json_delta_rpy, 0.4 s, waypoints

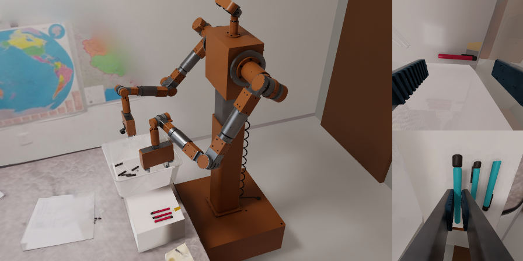R 493 -208 172, -1 14 -99, 1 -99 -14, 9. L 426 142 194, -2 6 -100, -99 -14 1, 88. Base. Camera 730 1518 1408, -28 -78 -56, -94 34 0

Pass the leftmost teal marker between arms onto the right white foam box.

{"right": {"position": {"x": 0.0, "y": 0.0, "z": -0.1}, "rotation": {"roll": 0.0, "pitch": 0.0, "yaw": 0.1}, "grip": 0.00}, "left": {"position": {"x": -2.3, "y": -1.6, "z": -18.2}, "rotation": {"roll": 1.3, "pitch": 0.1, "yaw": -1.8}}}
